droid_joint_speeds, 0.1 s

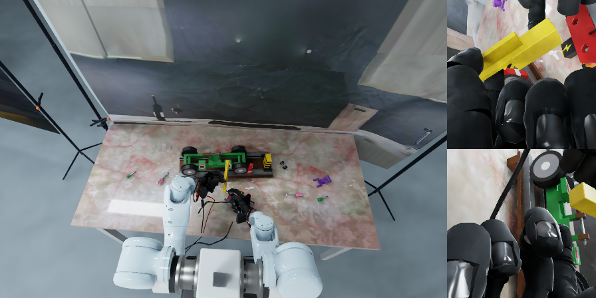R joints -116 -92 83 -113 -2 26 17, 375 -25 162, 47 83 32, -53 -3 85, 31, tips -33 -121 202, -8 -161 191, -6 -127 125, 12 -123 117, 18 -112 91. L joints 90 -98 -90 -108 37 39 -60, 423 -6 207, 17 -98 11, 51 -1 -86, 11, tips 0 135 206, 11 144 192, 4 121 123, 13 120 110, 29 119 94. Camera -91 -23 1274, 54 3 -84, 5 -100 0

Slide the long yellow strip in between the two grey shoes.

[0.06, -0.05, -0.06, 0.02, -0.04, 0.04, -0.05, 0.68, 0.000, 0.000, 0.000, 0.000, 0.000, 0.000, 0.000, 0.000, 0.000, 0.000, 0.000, 0.000, 0.000, 0.000, 0.000, 0.00, 0.00, 0.00, 0.00, 0.00, 0.00, 0.00, 1.00, 0.000, 0.000, 0.000, 0.000, 0.000, 0.000, 0.000, 0.000, 0.000, 0.000, 0.000, 0.000, 0.000, 0.000, 0.000]
